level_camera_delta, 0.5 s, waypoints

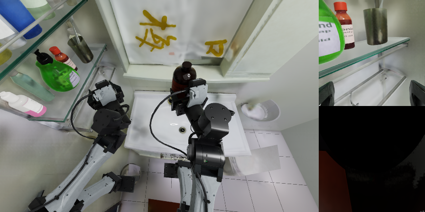R 71 331 266, -30 5 95, 95 1 30, 75. L -252 345 293, -58 -15 80, 80 6 60, 79. Camera 828, -3 86 50, 100 4 0

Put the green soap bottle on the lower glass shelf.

R490498498500497500477 L542588509494530491501
